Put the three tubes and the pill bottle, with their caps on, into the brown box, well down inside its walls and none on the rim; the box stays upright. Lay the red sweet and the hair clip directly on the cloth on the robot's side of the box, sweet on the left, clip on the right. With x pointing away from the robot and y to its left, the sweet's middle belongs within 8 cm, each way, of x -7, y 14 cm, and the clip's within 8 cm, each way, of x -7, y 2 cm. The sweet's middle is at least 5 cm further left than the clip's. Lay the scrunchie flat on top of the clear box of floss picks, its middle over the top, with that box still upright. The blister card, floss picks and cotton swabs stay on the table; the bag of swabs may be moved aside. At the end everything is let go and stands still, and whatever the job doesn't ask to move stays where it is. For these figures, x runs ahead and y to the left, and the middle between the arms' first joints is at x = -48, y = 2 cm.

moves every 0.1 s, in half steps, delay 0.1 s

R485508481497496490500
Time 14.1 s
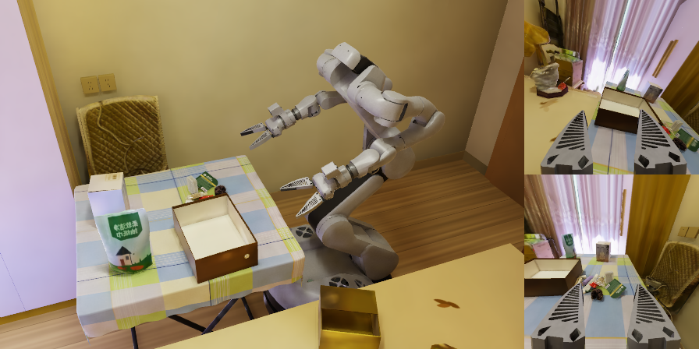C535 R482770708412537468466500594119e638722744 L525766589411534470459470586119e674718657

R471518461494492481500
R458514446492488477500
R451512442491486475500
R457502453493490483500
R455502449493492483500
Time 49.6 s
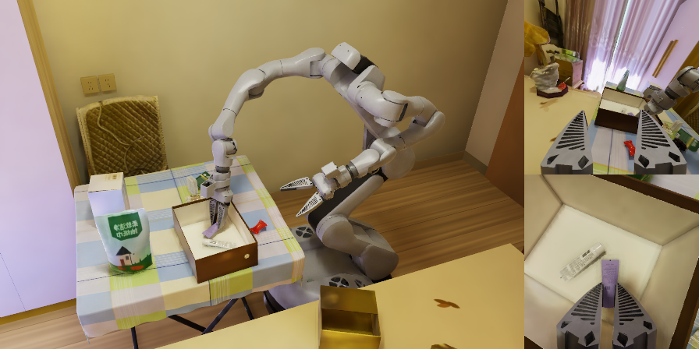C535 R455819617488596476424506565026e493706705 L525766589411534470459470586119e674718657

R499500498498498501519
R499500498499500498511
hold
hold
hold
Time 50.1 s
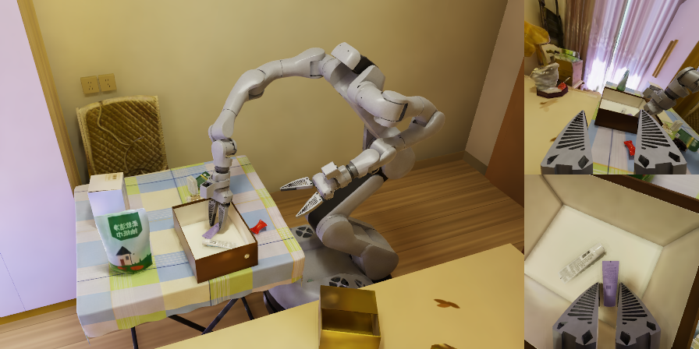C535 R454819617488596476424507564043e493706705 L525766589411534470459470586119e674718657

hold
hold
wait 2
R501466506501496502500
R501432511499492503500
R495412512497480504500
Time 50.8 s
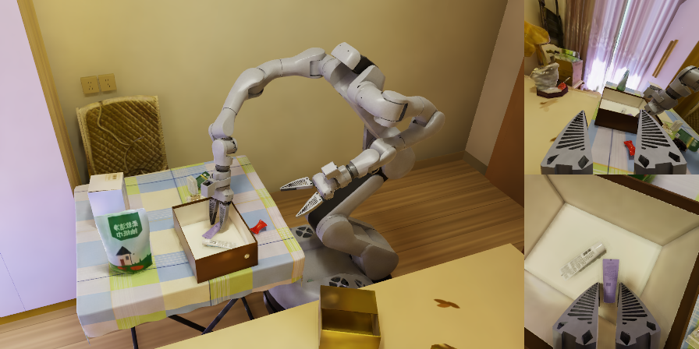C535 R455816618489596476422506562043e492704707 L525766589411534470459470586119e674718657

R488412516497468504500
R485416518498462505500
R485422522498462505500e488456532
R485432527498464505500e489462538
R486442533498464505500
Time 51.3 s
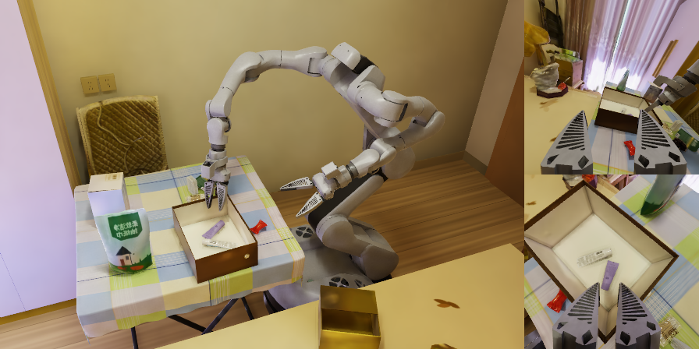C535 R453797622493596472407503535043e488691715 L525766589411534470459470586119e674718657

R483452539498464505500
R479456540496464505500
R474466544496462505505
R475472549497462506505
R475488549497464506505
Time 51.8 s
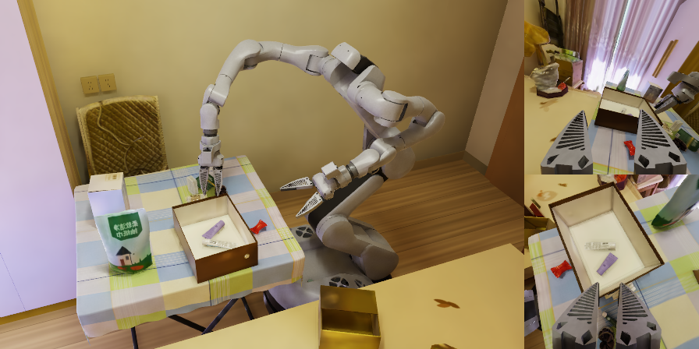C535 R449789635499596471400499501046e486682726 L525766589411534470459470586119e674718657

R476498548494462506500e504504555
R481516540496466505500e502518545
R491530533497472502500
R494532526498478501500
R494516515498488501500
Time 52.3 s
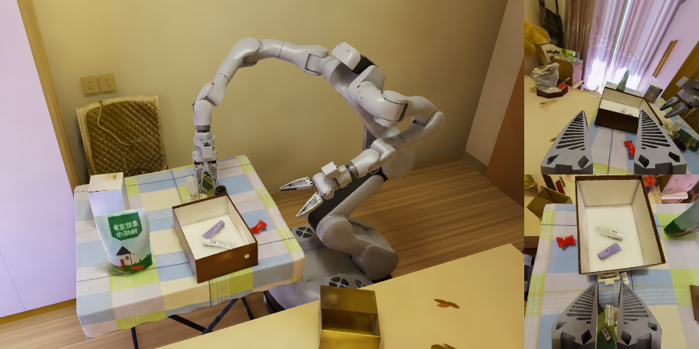C535 R444793647504595470404495472048e487683737 L525766589411534470459470586119e674718657

R497516506498492501500
R497520506498490501500
R499520507497492499500
R500516504497494499500
R498514505500494500500
